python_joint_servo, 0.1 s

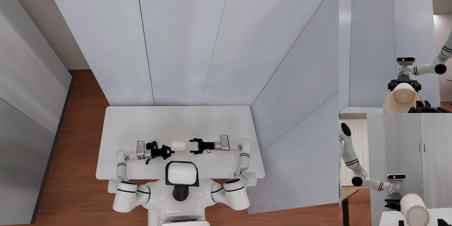R joints 20 104 -73 -50 -73 -105 77, 294 -96 264, 5 99 -10, 100 -5 0, 60. L joints -15 -115 84 49 66 98 -66, 268 21 255, 6 -99 9, -100 -6 0, 5. Camera -88 43 1398, 48 0 -88, -2 -100 -1
right.servo_j([0.344, 1.817, -1.265, -0.875, -1.279, -1.838, 1.350])
right.gripper.move(0.060)
left.servo_j([-0.265, -2.011, 1.461, 0.863, 1.158, 1.712, -1.151])
left.gripper.move(0.005)

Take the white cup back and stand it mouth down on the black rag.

right.servo_j([0.344, 1.817, -1.265, -0.875, -1.278, -1.839, 1.350])
left.servo_j([-0.264, -2.011, 1.470, 0.863, 1.152, 1.710, -1.149])
left.gripper.move(0.000)
